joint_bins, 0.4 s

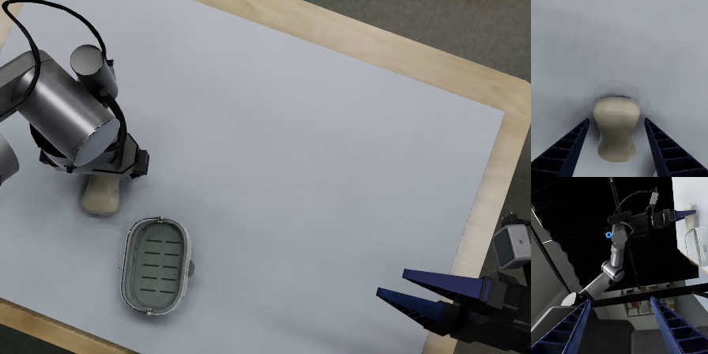R joints -28 -34 40 -43 -151 96 -119, 260 -83 257, 0 99 14, -25 14 -96, 76. L joints -21 44 -34 -77 47 69 53, 289 317 18, 0 -1 -100, 25 -97 0, 72. Camera 160 29 1125, 18 7 -98, 36 -93 0

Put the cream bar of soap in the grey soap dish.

128 127 131 128 126 128 127 189 132 136 131 108 129 137 120 178
